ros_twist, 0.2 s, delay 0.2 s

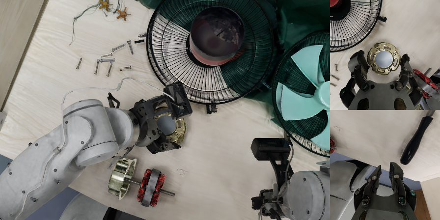R 241 -210 77, -15 13 -98, 33 -93 -18, 22. L 339 32 45, 32 -48 -82, -77 -63 6, 93. Camera 236 4 926, 15 5 -99, 32 -95 0

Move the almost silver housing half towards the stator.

right_twist: {linear: {x: 0.000, y: 0.000, z: 0.000}, angular: {x: 0.00, y: 0.00, z: 0.00}}
right_gripper: {position: 0.023}
left_twist: {linear: {x: -0.028, y: -0.126, z: -0.042}, angular: {x: -0.02, y: -0.12, z: -0.50}}
left_gripper: {position: 0.052}
